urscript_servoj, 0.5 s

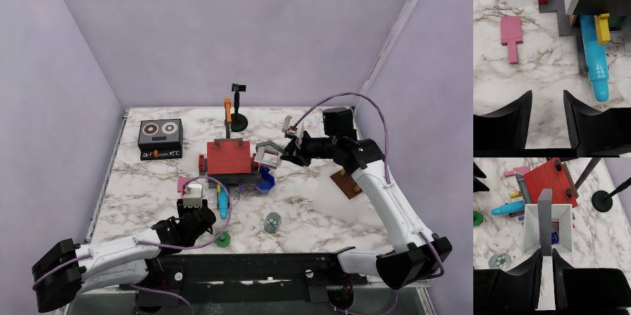R joints 18 74 81 -48 -38 -43, 293 -119 301, 37 77 -51, 93 -31 21, 12. L joints -61 55 22 -16 -46 -42, 203 164 80, 85 -5 -53, -3 -100 3, 43. Camera -158 45 954, 56 -2 -83, -2 -100 2
servoj([0.3079, 1.2884, 1.4131, -0.8342, -0.6659, -0.7507]) # right
rq_move(220) # right
servoj([-1.0627, 0.9597, 0.3844, -0.2810, -0.7959, -0.7311]) # left
rq_move(131) # left

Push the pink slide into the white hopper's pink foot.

servoj([0.3344, 1.3758, 1.5042, -0.9385, -0.7988, -0.9133]) # right
rq_move(255) # right
servoj([-0.7086, 1.0227, 0.2783, 0.0429, -0.5774, -0.4403]) # left
rq_move(132) # left
